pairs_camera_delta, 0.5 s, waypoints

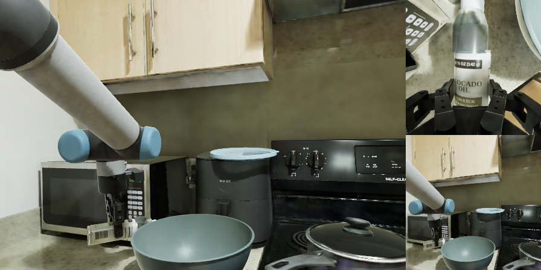R -244 262 754, 6 100 6, 50 2 -87, 48. Camera 368, -2 -100 0

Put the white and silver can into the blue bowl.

position x=+1 y=-71 z=+3 rotation rx=-1.1 ry=-0.9 rz=-0.1 grip=-40
